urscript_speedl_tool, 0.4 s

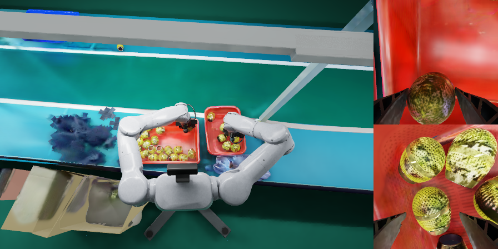R 317 1245 360, 26 96 -7, -93 27 25, 67. L 5 1235 425, 20 98 -3, -98 20 -4, 56. Camera 1310, -1 94 34, 100 1 0

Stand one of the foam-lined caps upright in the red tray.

speedl(in_tool([0.001, 0.001, 0.059, 0.01, -0.01, 0.00]), a=5) # right
rq_move(172) # right
speedl(in_tool([-0.002, 0.012, 0.061, -0.02, 0.01, -0.01]), a=5) # left
rq_move(44) # left
